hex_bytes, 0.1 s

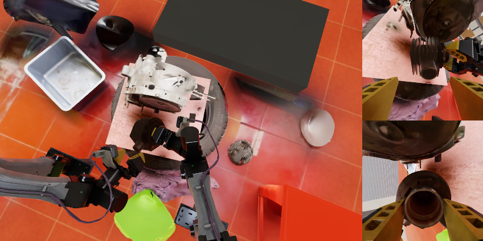R -77 723 97, -69 52 50, 55 83 -11, 62. L -189 711 17, 45 51 73, 83 -55 -13, 93. Camera 834, 0 98 20, 100 0 0

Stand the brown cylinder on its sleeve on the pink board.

800800800800800800C50800800800800800800000
